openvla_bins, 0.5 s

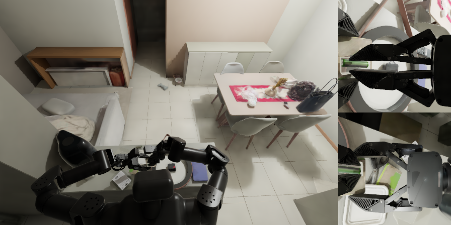R -136 359 1044, -50 65 57, -25 -75 62, 14. L -145 366 1069, 72 29 63, 25 74 -63, 74. Camera 1149, 2 -65 -76

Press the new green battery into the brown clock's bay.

128 133 133 128 128 128 34 128 128 128 128 128 128 148
